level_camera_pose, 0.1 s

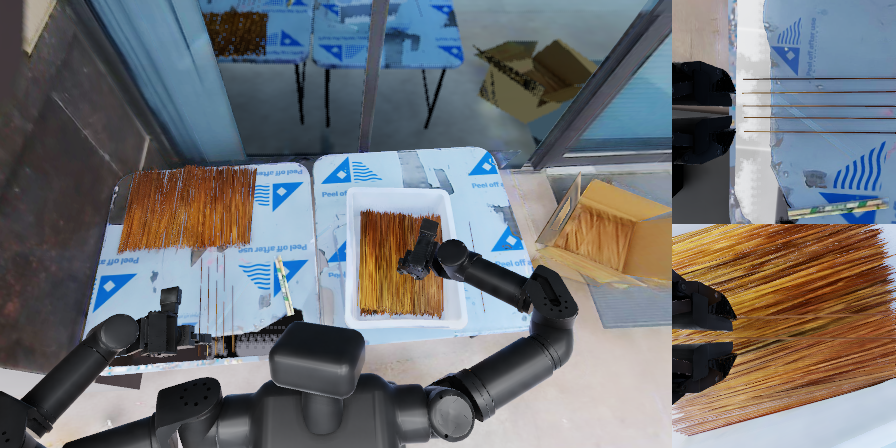R 256 1172 432, 5 99 14, 93 1 -37, 13. L -396 1149 204, 11 99 10, 98 -12 13, 11. Camera 1288, 1 88 47, 100 -1 0
R564793358505599514593501463013 L401787301511599510598488513011

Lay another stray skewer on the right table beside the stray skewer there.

R564795358505599514593500463014 L401787301511599510598487513012
